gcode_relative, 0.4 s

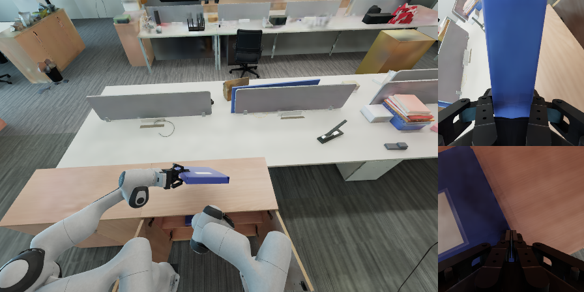R 420 -90 60, 38 -18 -91, -40 -92 1, 1. L 453 109 690, 34 -76 -56, -76 14 -64, 35. Camera -45 -65 1558, 62 -2 -78, -5 -100 -2

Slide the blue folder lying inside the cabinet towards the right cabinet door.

T1 G91 G1 X-7.6 Y-45.2 Z0.0 A-0.3 B0.5 C-3.9 S0.5
T2 G91 G1 X0.0 Y-0.1 Z0.4 A0.0 B0.0 C0.0 S0.0
